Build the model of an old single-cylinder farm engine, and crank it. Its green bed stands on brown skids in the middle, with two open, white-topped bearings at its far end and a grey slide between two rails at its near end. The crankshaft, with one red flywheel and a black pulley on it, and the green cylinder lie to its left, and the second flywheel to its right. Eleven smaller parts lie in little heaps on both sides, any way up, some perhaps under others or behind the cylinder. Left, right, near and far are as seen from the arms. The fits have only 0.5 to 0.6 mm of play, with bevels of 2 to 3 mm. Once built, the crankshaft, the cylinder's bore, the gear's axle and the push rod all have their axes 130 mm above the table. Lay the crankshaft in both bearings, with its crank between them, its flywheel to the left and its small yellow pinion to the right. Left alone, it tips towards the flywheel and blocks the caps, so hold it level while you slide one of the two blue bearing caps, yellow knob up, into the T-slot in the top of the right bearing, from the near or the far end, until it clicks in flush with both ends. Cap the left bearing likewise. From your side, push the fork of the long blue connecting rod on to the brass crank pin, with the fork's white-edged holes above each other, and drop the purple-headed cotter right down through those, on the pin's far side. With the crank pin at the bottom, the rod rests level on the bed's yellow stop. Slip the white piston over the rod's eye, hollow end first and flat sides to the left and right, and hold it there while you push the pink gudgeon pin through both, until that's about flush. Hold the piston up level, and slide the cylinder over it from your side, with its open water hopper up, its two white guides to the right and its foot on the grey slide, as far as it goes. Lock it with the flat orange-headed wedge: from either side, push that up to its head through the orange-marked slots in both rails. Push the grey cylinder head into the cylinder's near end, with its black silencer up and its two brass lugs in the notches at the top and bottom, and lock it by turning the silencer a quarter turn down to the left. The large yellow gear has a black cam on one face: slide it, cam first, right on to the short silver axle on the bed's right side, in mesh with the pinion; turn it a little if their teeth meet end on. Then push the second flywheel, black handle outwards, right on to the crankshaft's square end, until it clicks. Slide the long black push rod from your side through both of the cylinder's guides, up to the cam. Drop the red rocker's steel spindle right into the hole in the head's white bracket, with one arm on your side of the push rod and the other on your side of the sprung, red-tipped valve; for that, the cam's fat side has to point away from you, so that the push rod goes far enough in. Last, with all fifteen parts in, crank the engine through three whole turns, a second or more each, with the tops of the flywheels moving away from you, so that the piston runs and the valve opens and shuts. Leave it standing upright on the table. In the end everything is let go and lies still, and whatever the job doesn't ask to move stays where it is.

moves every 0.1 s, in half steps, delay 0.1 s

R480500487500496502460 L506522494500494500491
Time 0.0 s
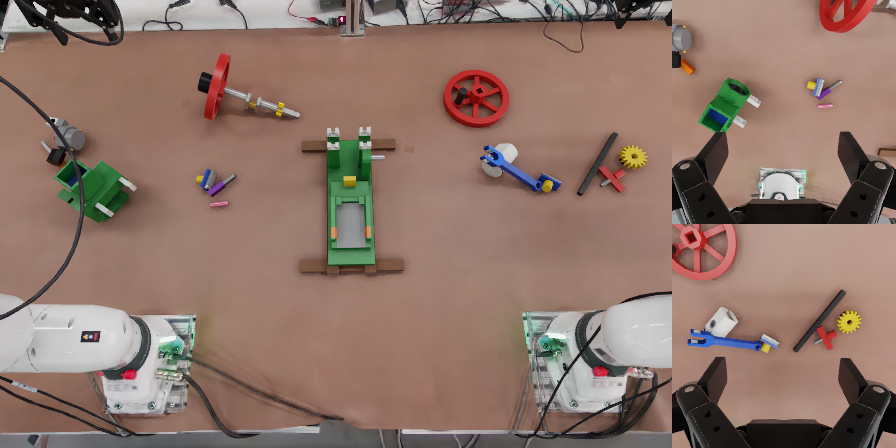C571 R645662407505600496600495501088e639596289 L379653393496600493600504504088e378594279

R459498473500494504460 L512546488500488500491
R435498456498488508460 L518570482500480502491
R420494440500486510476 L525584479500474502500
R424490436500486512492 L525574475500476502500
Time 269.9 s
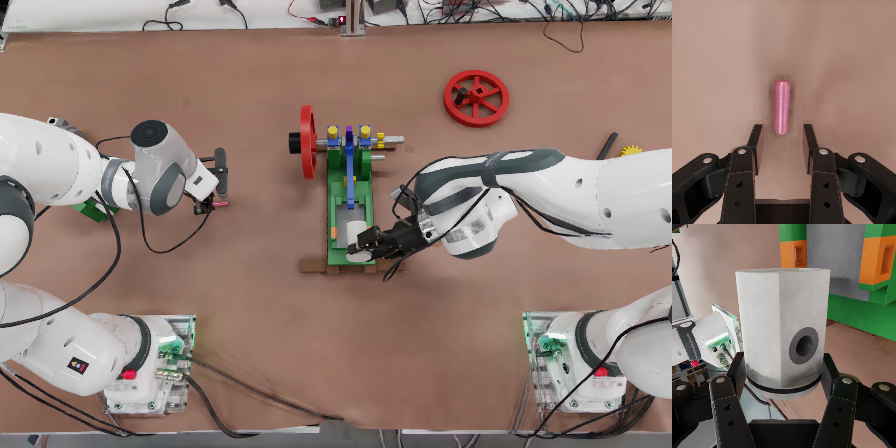C571 R505730311421560484561579494060e613599283 L407755354500600500515500401034e388597287

R471502529500496508490
R473498523500496508490
R473498521500494506490
R475498519500494506490
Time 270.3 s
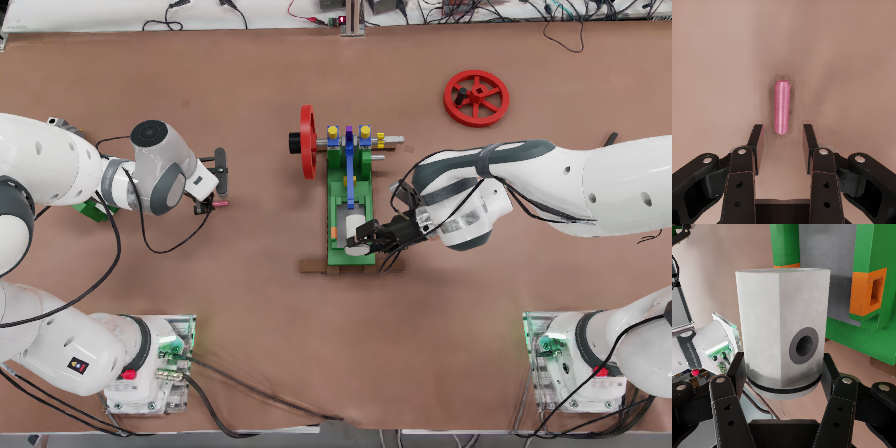C571 R504732315421559485561579493060e611600286 L407755354500600500515500401034e388597287

R475500519500492506490
R475502519500492506490
R475502519500492506490
R476500515500494506490
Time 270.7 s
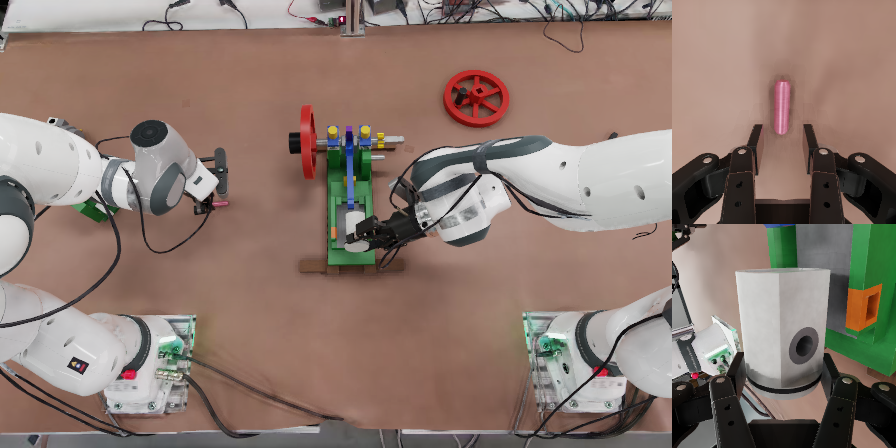C571 R504733317421560485561579493060e611601288 L407755354500600500515500401034e388597287

R476498511500494506490
R478494507500492506490
R478492505500492506490
R478490503500492506490
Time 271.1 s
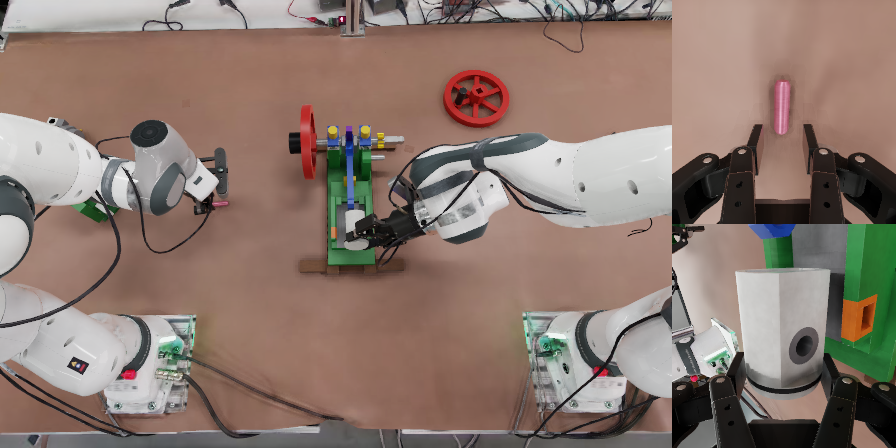C571 R504734318421560485561579493060e610602289 L407755354500600500515500401034e388597287

R478490503500494508490
R478490503500494508490
R478490503500494506490
R478492503500494506490
R478490503500494506490
R478490503500494506490
R478490503500494506490
R478490503500494506490
R478490503500494506490
R482494504500494506490
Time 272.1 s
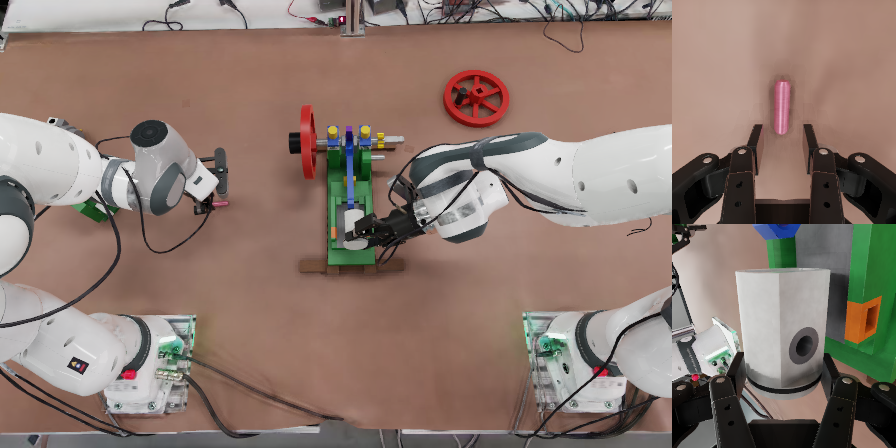C571 R503733318420559484560580493060e610602289 L407755354500600500515500401034e388597287

R488498502
R494500498
R496502496
R496500494
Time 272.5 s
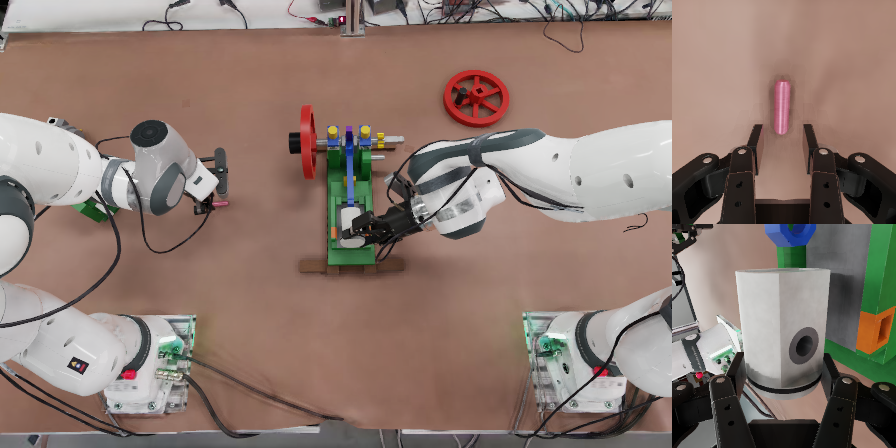C571 R502733319420557483559581494060e609603290 L407755354500600500515500401034e388597287

R496498494
R496498494
R498498496
R498498496
hold
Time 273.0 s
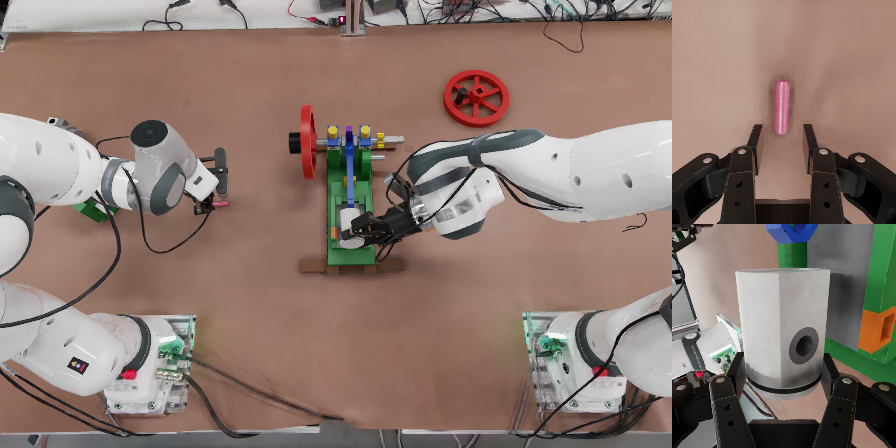C571 R501733319420557483559581494060e609603291 L407755354500600500515500401034e388597287

hold
R500500502502504498490
R500500508502510496490
R500500512502510496490
R500500516502510498490
R500500512502508498490
R500500510502506498490
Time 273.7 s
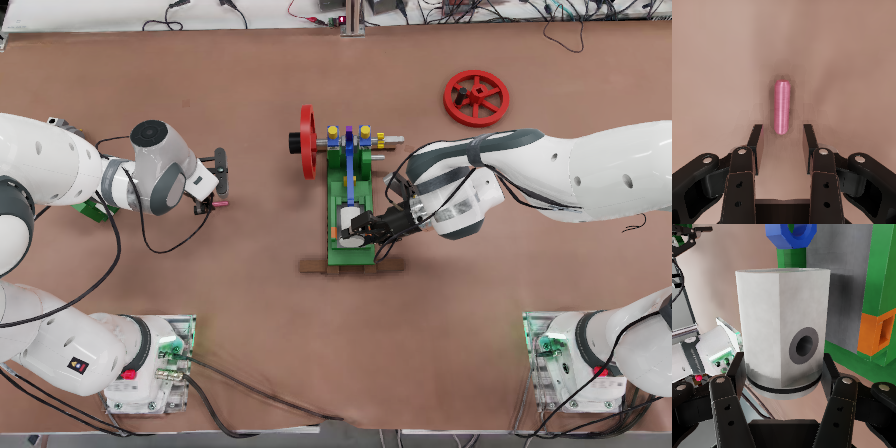C571 R501733320420558485559580493060e609603291 L407755354500600500515500401034e388597287

R500502508502506498490
R500502506
R500502506
R500502506
R500502506
R500502506
R500502506
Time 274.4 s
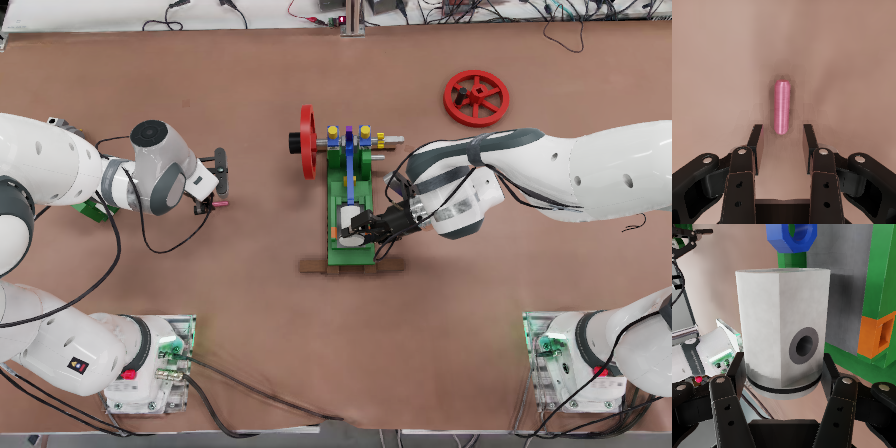C571 R501733321420558486560580493060e609603291 L407755354500600500515500401034e388597287

hold
hold
hold
hold
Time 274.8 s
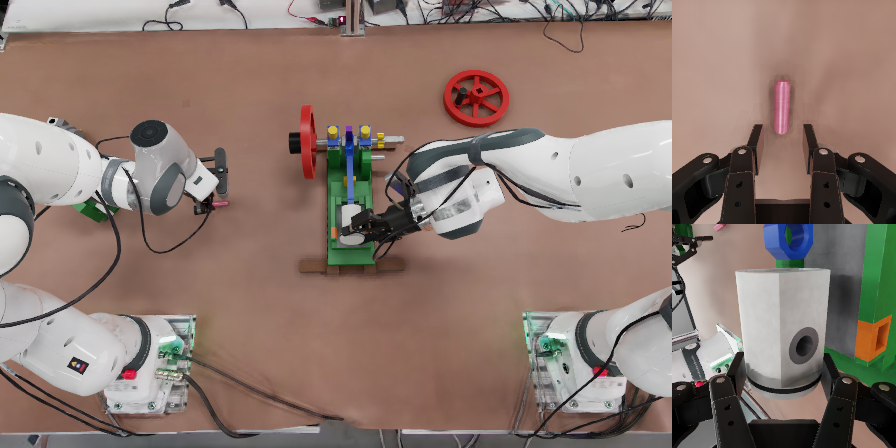C571 R501733321420559487560580492060e609603291 L407755354500600500515500401034e388597287

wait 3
R500500504
R500502508
R500502514
R502504518
R501504522
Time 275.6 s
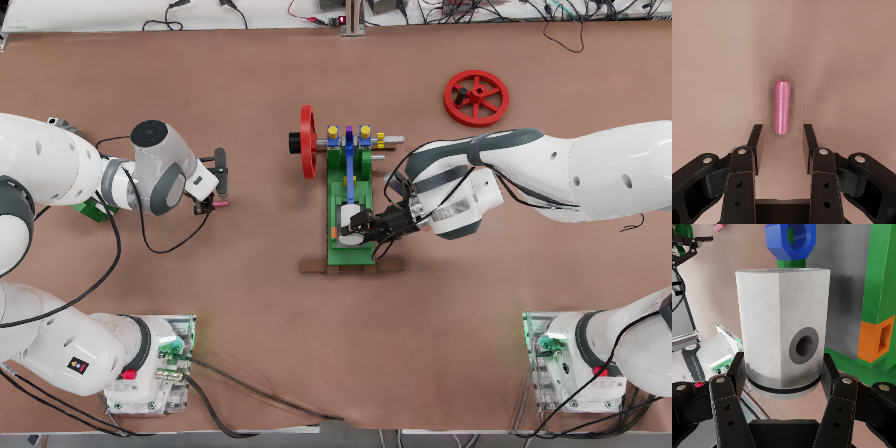C571 R501733322420559488560580492060e609603291 L407755354500600500515500401034e388597287

R503504522
R504504518
R504504512
R506502508
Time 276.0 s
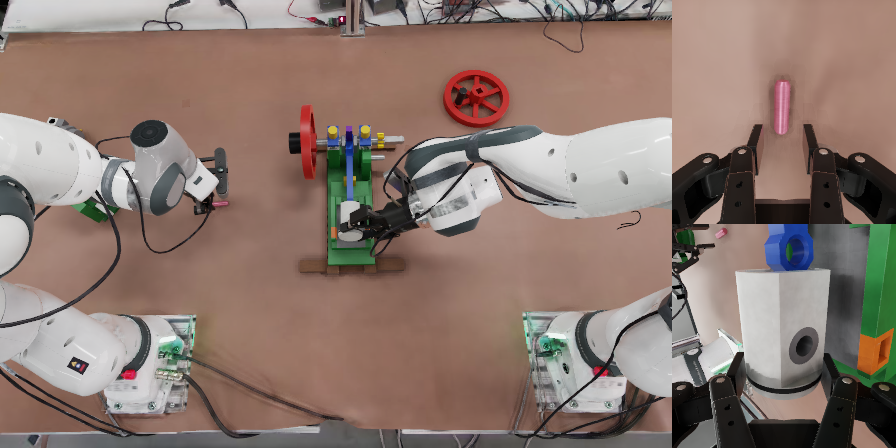C571 R500733324420558489559580492060e608603292 L407755354500600500515500401034e388597287

R506502506
R506502506
R506502506
R506502504
R506502504
R508502504
R506500506
R506500506
R508500504
R508502504
R506502506
R506502508502498500490
R506502514
R505504520
R503504530
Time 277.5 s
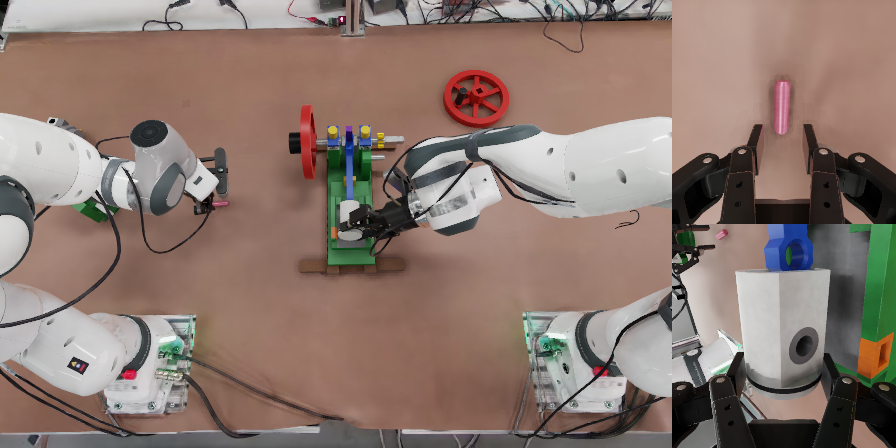C571 R500733325420558489559580492060e608604292 L407755354500600500515500401034e388597287

R503506536
R505508540
R505508540
R505508536
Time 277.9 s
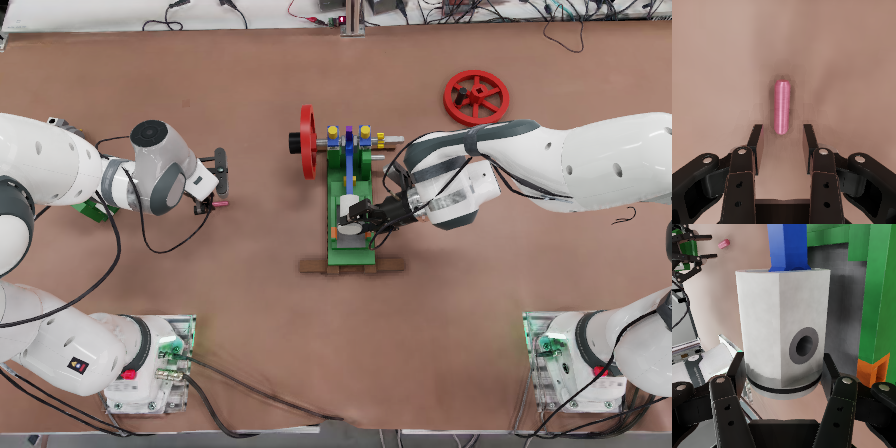C571 R500734330420559490559580493060e608605294 L407755354500600500515500401034e388597287

R503506530
R503502524
R503500520
R504500518
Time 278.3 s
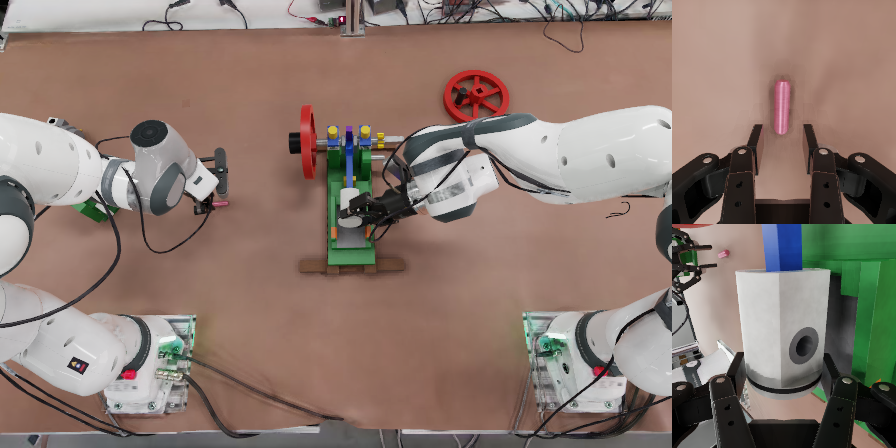C571 R500735334420559491559580494060e607606296 L407755354500600500515500401034e388597287

R504500518494498500490
R504500518492498500490
R504500518492498500490
R504498514492498500490
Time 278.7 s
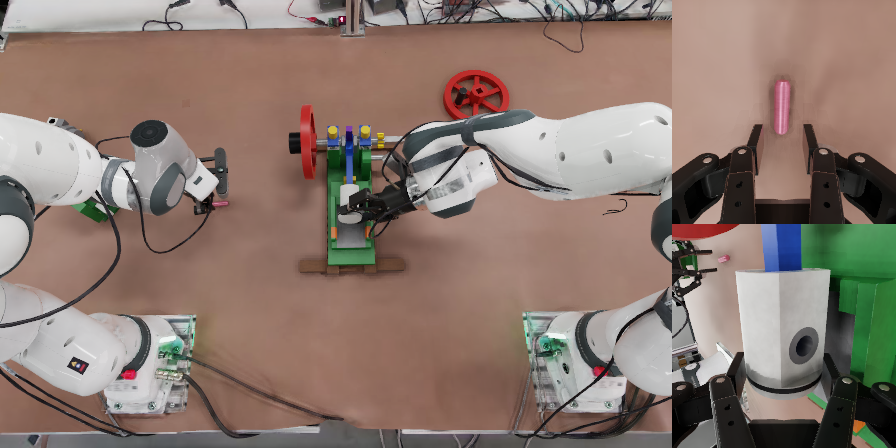C571 R500735337420559491560580495060e607607297 L407755354500600500515500401034e388597287

R504498508492498500490
R504496502492498502490
R504496498492498502490
R504496498494498502490
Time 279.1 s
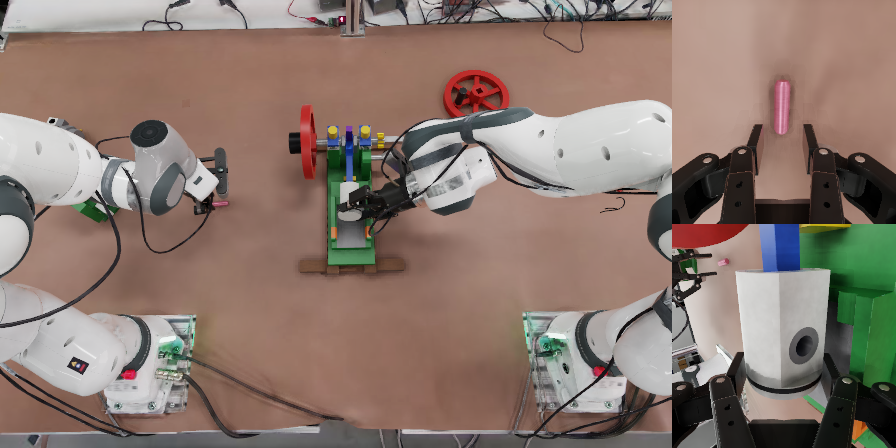C571 R500736338420559491560580494060e607607298 L407755354500600500515500401034e388597287

R504496498494498500490
R504496498494498500490
R504496500494498500490
R504496500494498500490
R504496500494498500490
R504496498494498500490
R504496498494498500490
R504496500494500502490
R504496500494500502490
R504496500494500502490 L496506504498506500500
R504496500494500502490 L492512508498514500500
R504496498494500502490 L492518508498512500500
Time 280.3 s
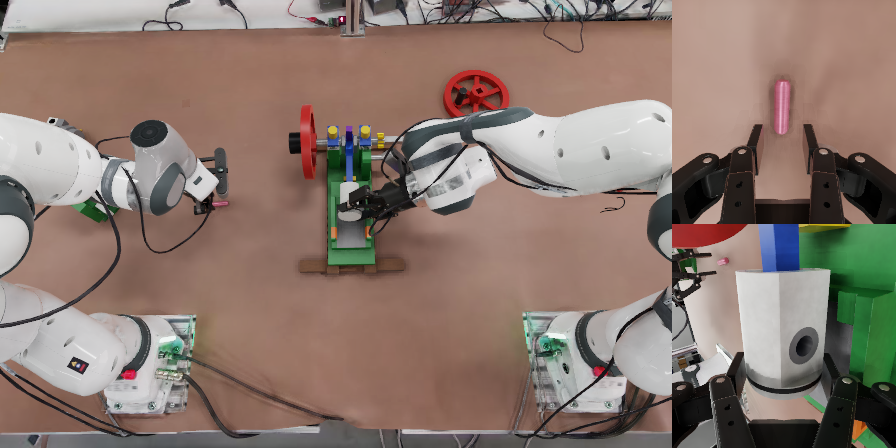C571 R500736338420559490560580494060e607607298 L407755354500600500512500401034e387597287

R504496498494500502490 L494524508498508500500
R504496498 L498530506
R506498498 L502536506
R506498496 L502536506
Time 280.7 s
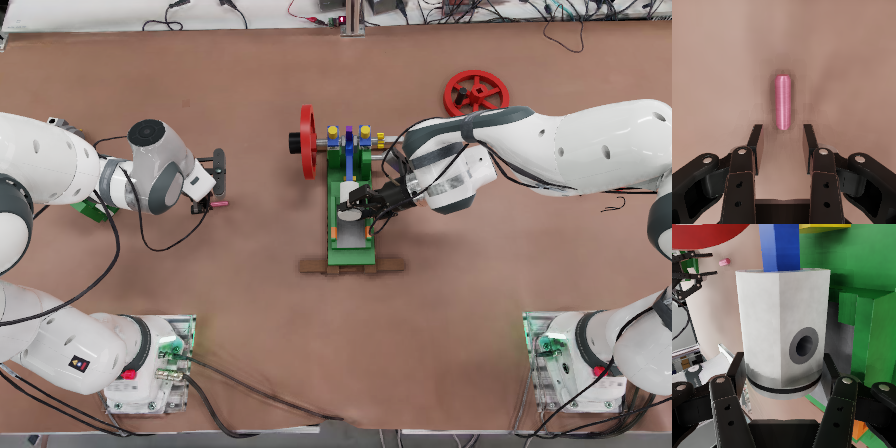C571 R500735338420559490559580493060e607607298 L406755354500600500510500401034e387597287

R506498496 L502540506
R504498496 L502542508
R504498496 L502538508
R504498496 L502532510
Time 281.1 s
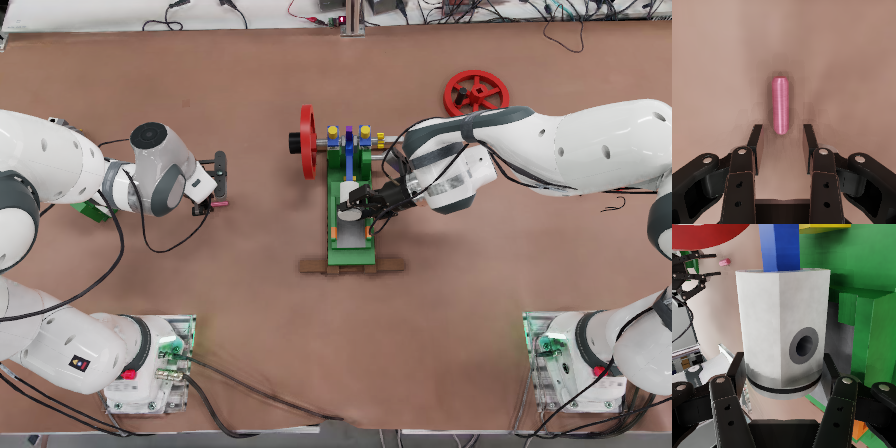C571 R500735338420559490559580493060e607607298 L406757353500600500510500401034e388597289

R504498496 L502528510
R504498496 L502524512
R506498498 L502522512
R506500498 L504522512
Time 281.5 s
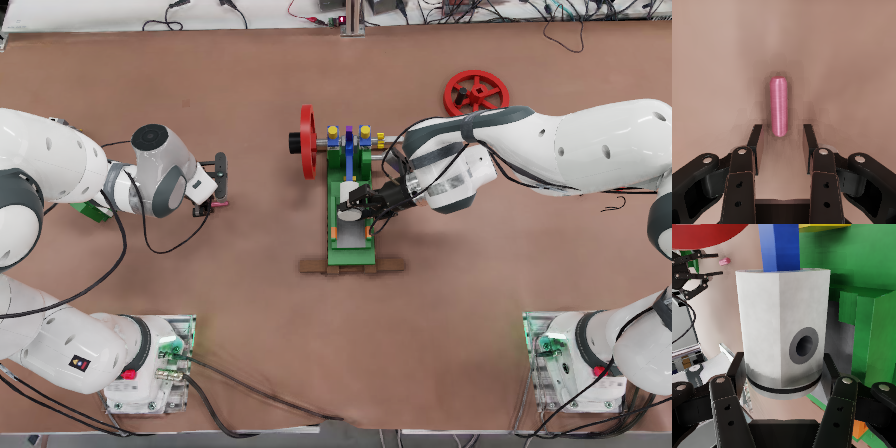C571 R500735338419558489559580493060e607607298 L406758353500600500510500401034e389598290

R506500498 L504522512
R504500496 L504522512
R504500496 L504522512
R504500496 L504522512
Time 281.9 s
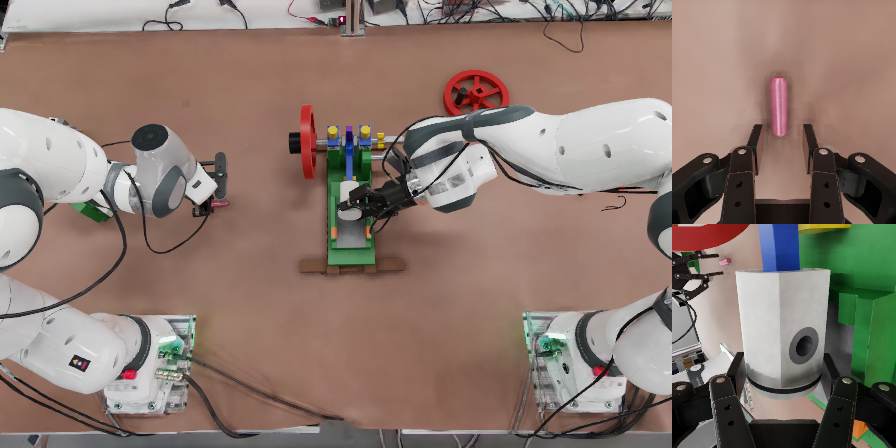C571 R500735338419558489559580492060e607607298 L406758353500600500510500401034e389598290

R504500496 L504522512
R504500496 L502518510
R504500496 L502512508
R504500496 L502506506
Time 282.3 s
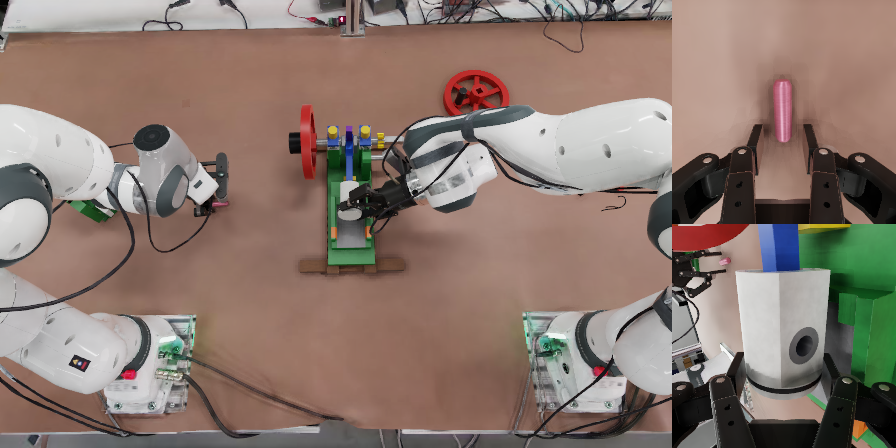C571 R500735338419558489559580492060e607607298 L406761354500600499510499400034e390599292

R504500496 L502502504
R504500496
R504500498
hold
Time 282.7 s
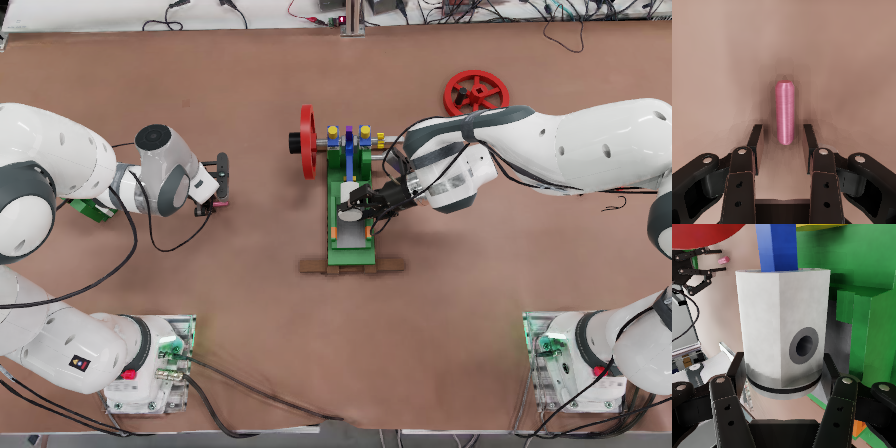C571 R501735337420558489559580492060e607607298 L406761354500600499510499400034e390600293

hold
hold
hold
hold
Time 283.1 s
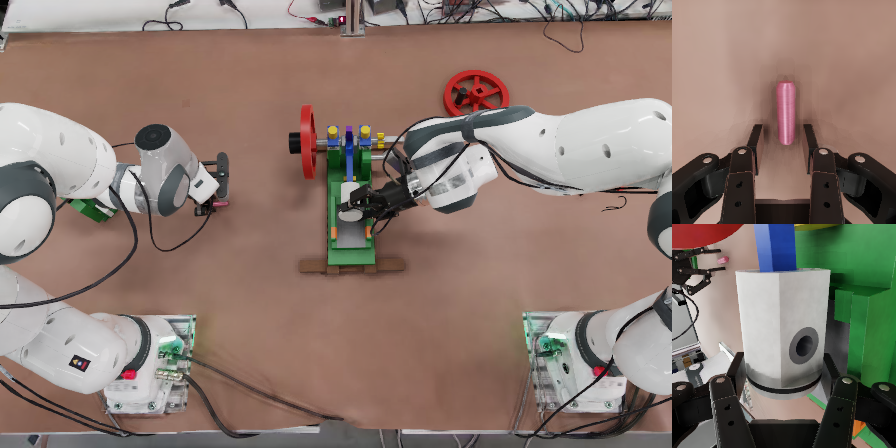C571 R501736338420558489559580492060e607607298 L406761355500600499510499400034e390600293

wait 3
L502500498500502500466
L502500500500502500466
L502500500500500500468
L500500498500500500485
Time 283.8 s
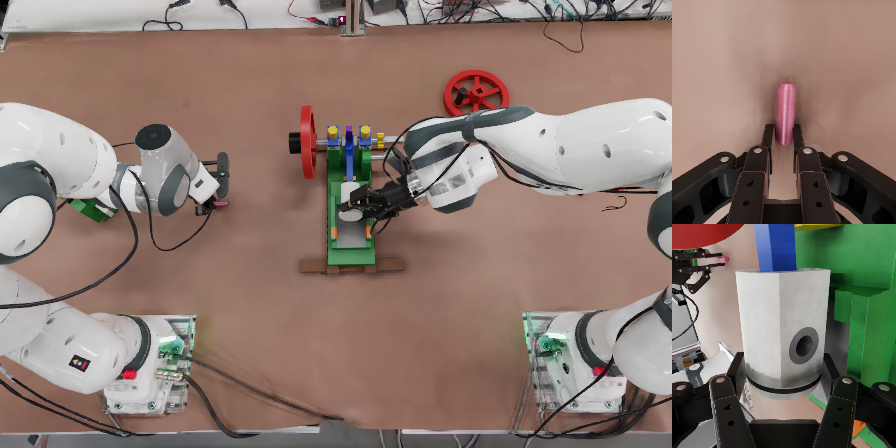C571 R501736338420558489559580492060e607607298 L406761355500600499509499400014e390600293

L500500498500500500486
L500500498500500500486
L500500498500500500486
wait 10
L500490498
L500478498
L500462498
L500444498
L504420494
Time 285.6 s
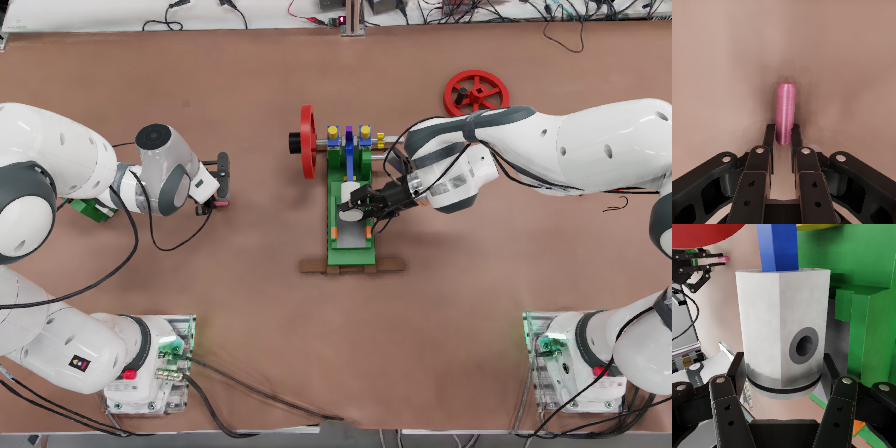C571 R501735338420558489559580492060e607607298 L407760355500600499509499400014e390599291

L508400494
L530398487500502502490
L551402481
L557418478502504504490
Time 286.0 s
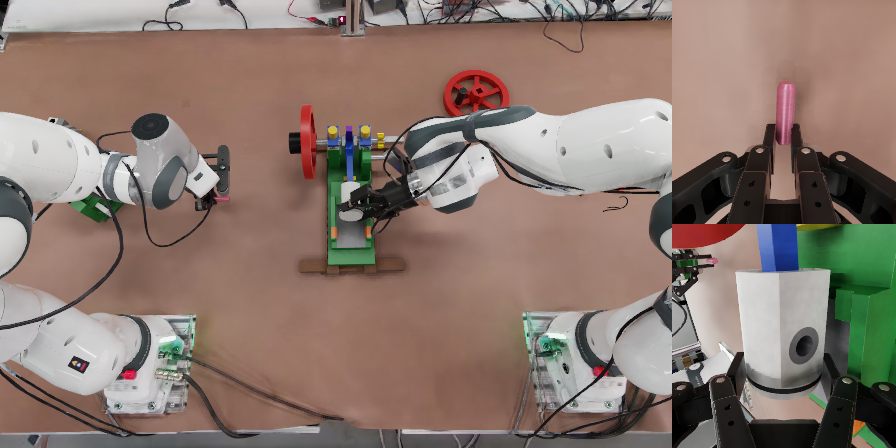C571 R501735338420558489559580492060e607607298 L411750354501600498508498400014e387596284

L567430478502504504490
L571440480502506506490
L574444484502506506490
L552452491502504506490
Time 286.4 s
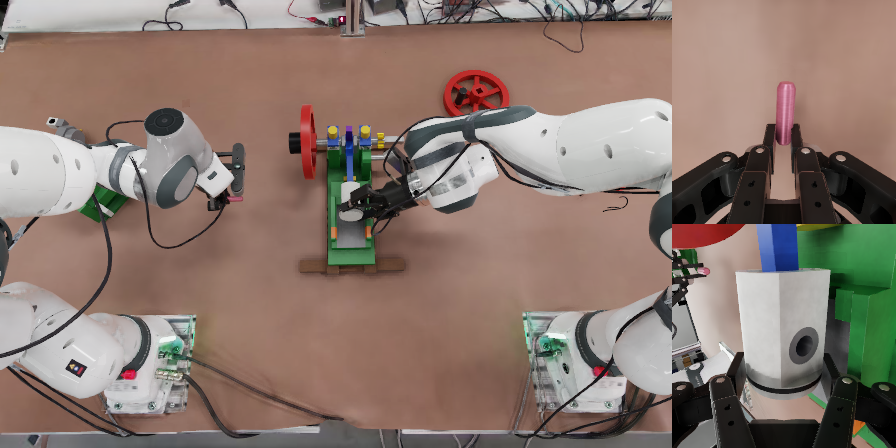C571 R501735338420558489559580492060e607607298 L424743351502600498505498400014e386594278

L554456491502502506490
L556458491502502506490
L566456490502502506490
L552460493504502506490
